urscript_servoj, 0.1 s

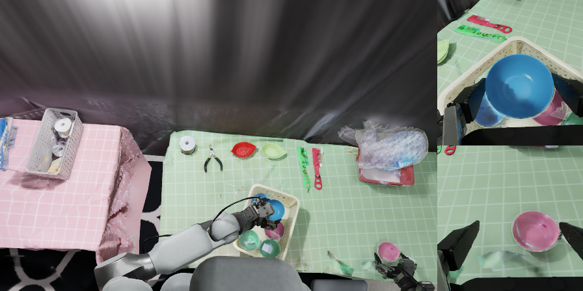R joints -112 27 20 67 69 27 -19, 214 -596 93, 71 3 -70, 4 -100 -1, 100. L joints 49 -70 34 -92 -20 31 0, 349 -163 138, 36 -62 -69, -86 -51 1, 81. Camera 73 36 1485, 37 2 -93, 5 -100 0
servoj([-1.9506, 0.4778, 0.3474, 1.1729, 1.2011, 0.4686, -0.3359]) # right
rq_move(2) # right
servoj([0.8628, -1.2150, 0.5913, -1.6092, -0.3468, 0.5463, 0.0068]) # left
rq_move(49) # left

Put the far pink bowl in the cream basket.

servoj([-1.9451, 0.4800, 0.3528, 1.1489, 1.2191, 0.4657, -0.3549]) # right
rq_move(1) # right
servoj([0.8342, -1.2208, 0.6197, -1.5926, -0.3752, 0.5399, -0.0099]) # left
rq_move(103) # left
